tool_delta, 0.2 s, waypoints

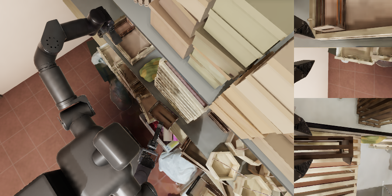R 88 1090 155, 38 -4 92, -7 -100 -1, 48. L -283 994 741, -27 90 34, -77 0 -63, 46. Camera 1531, 0 96 28, 100 0 0

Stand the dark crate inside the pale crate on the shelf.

R522485516500505505456 L500500500500500501501
